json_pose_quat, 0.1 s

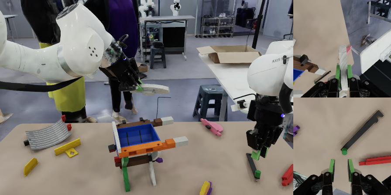R 453 -356 104, -13 8 -99, 46 -88 -13, 30. L 621 24 267, 44 -46 -77, 81 -17 56, 14. Camera -90 -28 567, 90 3 -44, 3 -100 -2
{"right": {"position": [0.453, -0.356, 0.104], "rotation": [0.053, -0.968, -0.239, 0.055], "gripper": 0.030}, "left": {"position": [0.621, 0.024, 0.267], "rotation": [0.333, 0.763, 0.553, 0.047], "gripper": 0.014}}

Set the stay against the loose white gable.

{"right": {"position": [0.451, -0.360, 0.093], "rotation": [0.042, -0.963, -0.260, 0.054]}, "left": {"position": [0.621, 0.024, 0.266], "rotation": [0.333, 0.763, 0.552, 0.047], "gripper": 0.000}}
